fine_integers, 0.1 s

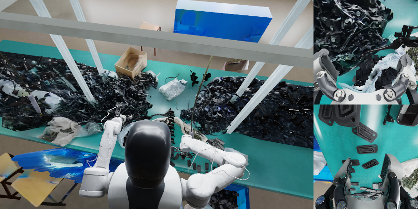R 311 -237 60, 0 1 -100, 100 -1 0, 60. L 554 243 223, 79 -12 -60, -15 -99 0, 120. Camera -102 -49 1362, 56 3 -83, 7 -100 1
31121,-23653,5953,-22282,-22106,-107,6042,55354,24250,22331,27367,-2069,13776,12020

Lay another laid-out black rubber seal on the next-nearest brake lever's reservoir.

30986,-24315,4633,-21978,-22405,-95,6050,55354,24251,22331,27367,-2069,13776,12020
